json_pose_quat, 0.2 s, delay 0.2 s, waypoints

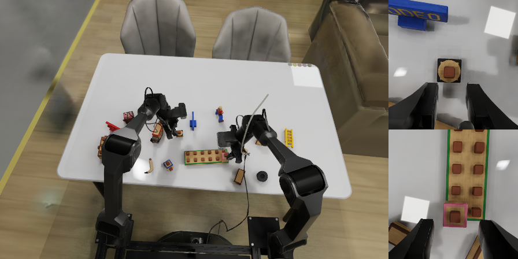R 317 -99 93, -5 26 -96, 99 14 -1, 41. L 424 137 54, 3 -26 -97, -99 -17 1, 24. Camera -101 13 960, 51 4 -86, 7 -100 0
{"right": {"position": [0.317, -0.099, 0.093], "rotation": [0.105, -0.651, -0.747, -0.082], "gripper": 0.041}, "left": {"position": [0.424, 0.137, 0.054], "rotation": [0.091, 0.758, -0.639, 0.096], "gripper": 0.024}}

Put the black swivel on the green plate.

{"right": {"rotation": [0.106, -0.654, -0.744, -0.087], "gripper": 0.042}, "left": {"position": [0.429, 0.132, 0.042], "rotation": [0.085, 0.759, -0.638, 0.099]}}
